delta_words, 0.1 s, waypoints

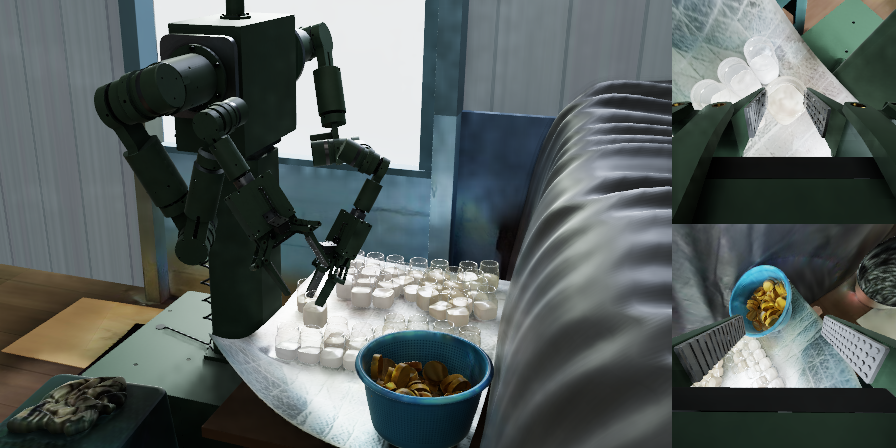R -51 608 1356, 53 83 -18, -75 36 -56, 85. L -48 810 1717, -46 86 -24, -47 0 88, 45. Camera 931, 0 34 94, 100 0 0

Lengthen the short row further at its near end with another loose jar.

L left 5 up 2 near 3 tipaway 0 close 6
